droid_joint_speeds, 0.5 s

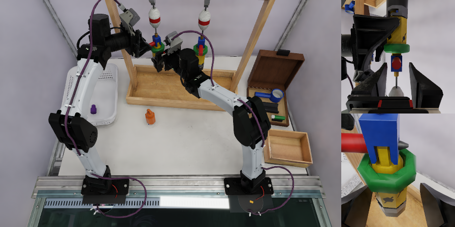R joints 36 113 92 21 -3 1, 493 67 287, 78 63 0, 63 -78 -2, 71. L joints -10 103 113 -29 43 13, 466 113 374, 56 -79 -24, 81 58 0, 45. Camera -180 3 948, 50 2 -87, 0 -100 -2

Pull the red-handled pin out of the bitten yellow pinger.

[0.00, 0.00, -0.01, 0.01, 0.00, 0.01, 0.19, 0.00, 0.00, 0.01, -0.01, 0.00, 0.00, 0.50]
